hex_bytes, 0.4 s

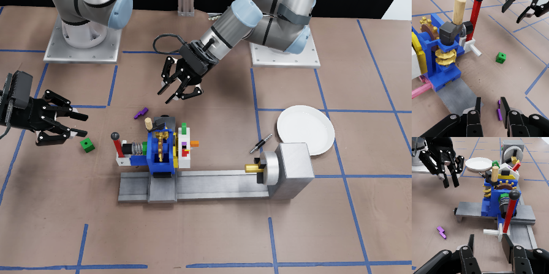R -266 615 370, 80 59 12, 14 1 -99, 44. L -76 650 495, -67 65 -37, -68 -33 65, 28. Camera 792, 5 87 49, 100 -5 0

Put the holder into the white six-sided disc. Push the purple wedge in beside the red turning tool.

6E47DC8238E180276E80072588488D8C1806855AE4
